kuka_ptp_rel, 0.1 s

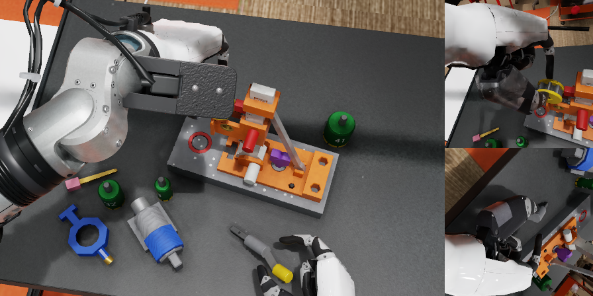R joints 17 -11 11 4 -23 -15 -10, 264 -76 59, 51 76 -41, 85 -50 15, 38, tips 11 76 184, 0 130 183, -11 82 116, -28 85 117, -46 87 119. L joints -78 38 -53 11 7 43 -44, 408 20 197, -7 -33 -94, -98 18 1, 21, tips 6 -83 183, -4 -122 179, -16 -84 118, -33 -83 117, -51 -87 118. Camera 93 -33 765, 40 6 -91, 14 -99 0

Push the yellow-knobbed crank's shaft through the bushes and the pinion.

R: PTP_REL {A1 0.03, A2 0.12, A3 0.05, A4 -0.26, A5 -0.25, A6 0.38, A7 -0.06}
R: GRIP(35.2)
L: PTP_REL {A1 0.38, A2 -0.10, A3 0.05, A4 0.17, A5 -0.03, A6 -0.27, A7 0.27}
L: GRIP(0.0)
